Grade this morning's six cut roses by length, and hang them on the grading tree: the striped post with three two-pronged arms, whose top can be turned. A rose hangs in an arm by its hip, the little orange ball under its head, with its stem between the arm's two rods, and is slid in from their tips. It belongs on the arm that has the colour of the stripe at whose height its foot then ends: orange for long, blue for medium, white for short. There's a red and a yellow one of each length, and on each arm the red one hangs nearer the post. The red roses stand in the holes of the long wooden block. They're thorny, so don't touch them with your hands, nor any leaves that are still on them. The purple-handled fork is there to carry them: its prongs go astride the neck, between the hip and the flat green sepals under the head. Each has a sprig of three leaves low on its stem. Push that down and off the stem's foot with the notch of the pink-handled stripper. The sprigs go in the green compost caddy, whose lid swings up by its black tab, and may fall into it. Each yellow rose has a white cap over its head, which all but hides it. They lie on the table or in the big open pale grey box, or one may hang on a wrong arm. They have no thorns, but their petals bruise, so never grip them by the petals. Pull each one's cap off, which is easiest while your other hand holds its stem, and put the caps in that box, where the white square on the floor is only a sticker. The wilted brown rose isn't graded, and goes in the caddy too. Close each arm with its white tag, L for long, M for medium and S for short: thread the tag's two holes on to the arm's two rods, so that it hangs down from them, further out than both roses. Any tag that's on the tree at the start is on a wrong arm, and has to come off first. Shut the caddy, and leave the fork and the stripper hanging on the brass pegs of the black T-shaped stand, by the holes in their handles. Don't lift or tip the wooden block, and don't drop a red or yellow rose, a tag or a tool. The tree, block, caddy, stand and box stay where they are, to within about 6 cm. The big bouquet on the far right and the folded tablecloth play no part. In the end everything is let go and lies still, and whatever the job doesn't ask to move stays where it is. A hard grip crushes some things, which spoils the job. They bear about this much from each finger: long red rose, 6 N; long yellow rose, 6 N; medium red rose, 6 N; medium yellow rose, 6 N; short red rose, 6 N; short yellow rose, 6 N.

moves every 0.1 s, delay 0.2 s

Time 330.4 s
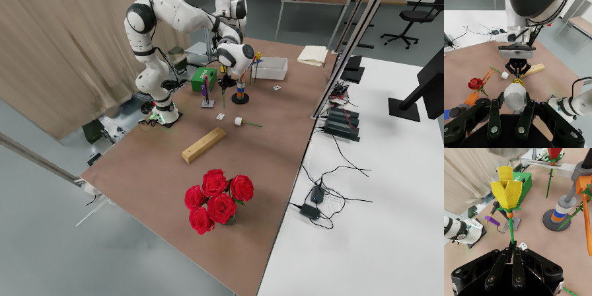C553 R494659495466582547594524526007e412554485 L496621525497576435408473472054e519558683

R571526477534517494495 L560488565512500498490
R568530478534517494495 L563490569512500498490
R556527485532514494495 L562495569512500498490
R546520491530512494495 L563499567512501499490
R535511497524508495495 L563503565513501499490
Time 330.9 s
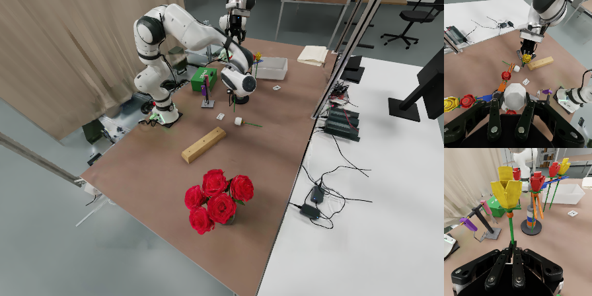C553 R514665489489562578599508508007e425562474 L518617544497584446407478470054e520552698

R528504501519506495495 L563506563512501499490
R519499509513503496495 L562510560512501500490
R513497516508500497495 L561514559512501500490
R507496521505499498495 L561519558512501500490
R505497523504498498495 L560522557511501500490
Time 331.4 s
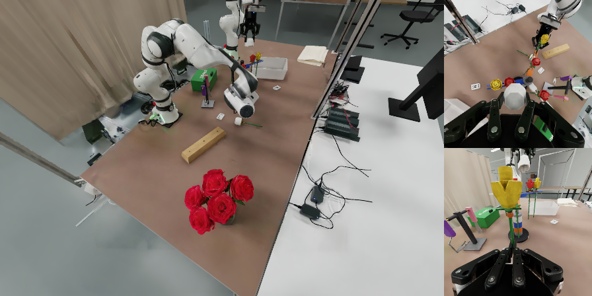C553 R525670488503542591600502496007e434571464 L543619567498591459406484469054e520549711

R504500520503499499495 L559526555511501500490
R503502517 L557530554511501500490
R502503511 L556534553510501500490
R502503506 L555538552510501499490
R502502503 L554542551510501498490
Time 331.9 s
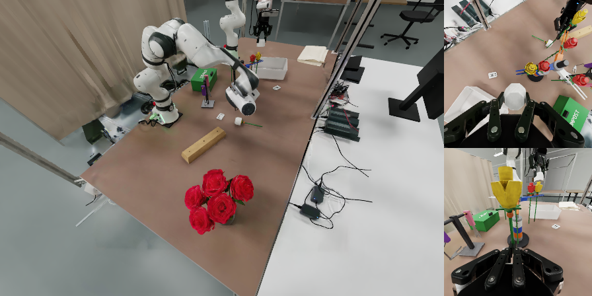C553 R526669495501539592600501498007e435571465 L568629588497596472406488469054e521549716

R502501502 L554546549511501498490
R502501502 L554550546511501497490
R502501502 L556554543511501496490
R502501502 L557559539511501496490
R502501502 L557563537511502496490
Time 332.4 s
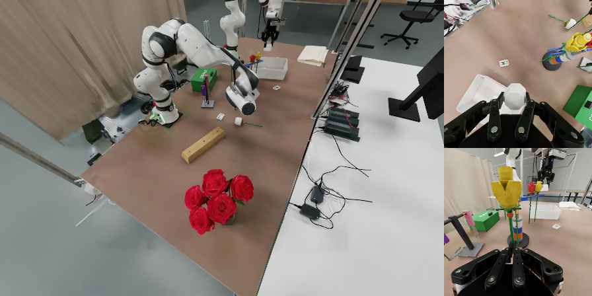C553 R526670496501539592600501498007e435571466 L586646608496598482405490469054e524549716

R501502502 L556564535510502496490
R501502501 L554564534510502496490
L549558530509502496490
L544553526508502496490
L536542520507502497490
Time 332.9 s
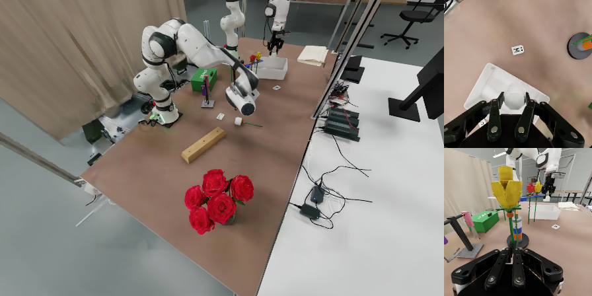C553 R526670496502538592600502497007e435571466 L603668623497600492405494469054e531551709

L531534515507502497490
L526525511506501497490
L524519508505501496490
L520512504504502496490
L517507502504502497490
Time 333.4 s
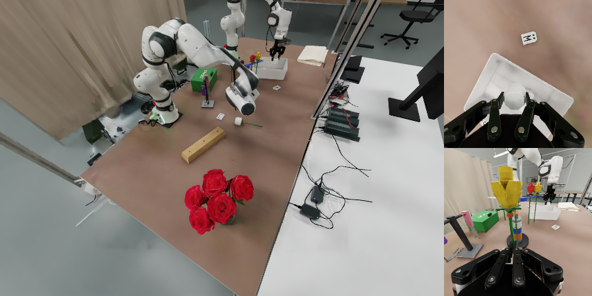C553 R526670496502538592600501497007e435571466 L612683631497600496405496469054e538553702

L515504501504502497490
L515503500504501497490
L515503500504501497490
L515503500504501497490
L515503500504501497490
L515503500504501497490
L513503499503500497490
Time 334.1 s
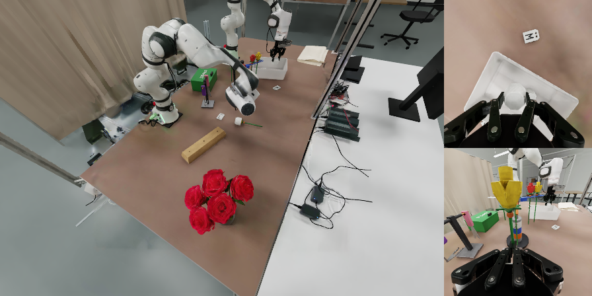C553 R526670496502538592600501497007e435571466 L613684632497600497405497470054e539554701

L509502497
L505502497
L502500497
L501500498
L500499498
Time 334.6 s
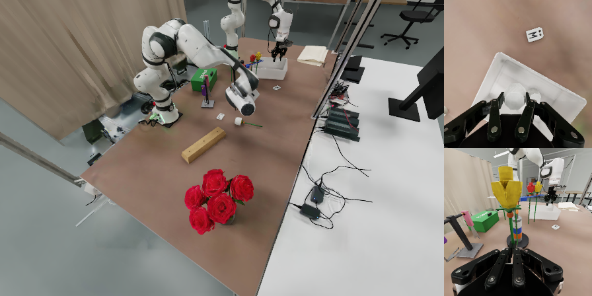C553 R526670496502538592600501497007e435571466 L616685632499600500404499472054e541554700

L500499498
L500499498
L500499498
L500499498
L500499498
L499500498
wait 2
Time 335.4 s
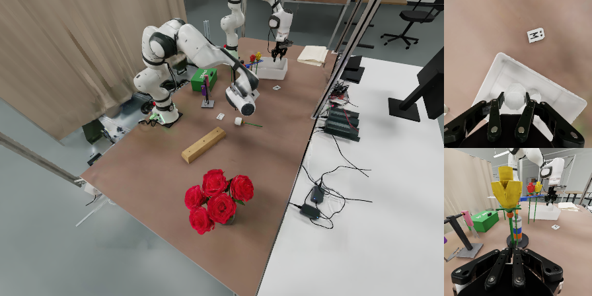C553 R526670496502538592600501497007e435571466 L617685632500600500404500471054e541555699

hold
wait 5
R500499502 L500506500
R501497503 L500511501
R503495506501500500495 L499521502
R504494509502500499495 L498529503
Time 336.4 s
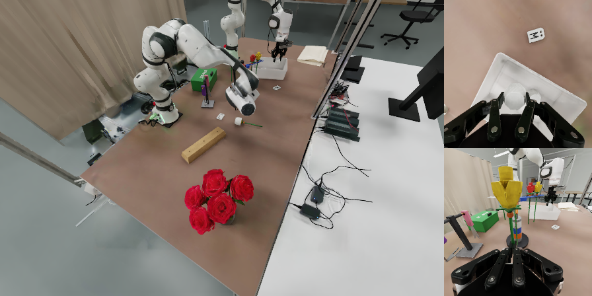C553 R527670496502538592600501497007e436572466 L616685632500600500404500470054e541555699

R503495512 L497535503
R502496514 L496538503
R500498516 L496537502
R500499517 L495536502
R499500516 L495533501
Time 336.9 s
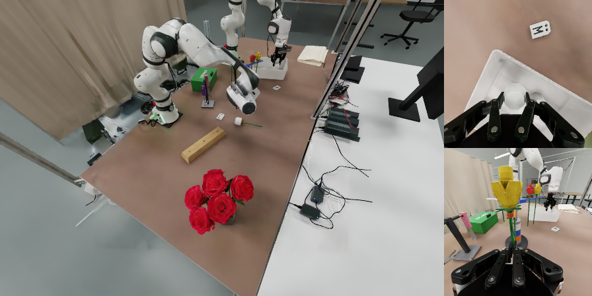C553 R528669500502537593600500498007e436572467 L617696632501600501404502471054e545558694

R498501514 L494530500498500502490
R498501510 L493524500497500502490
R497501506 L493519499497500503490
R497500503 L494514499497500503490
R497500502 L495512499497500502490
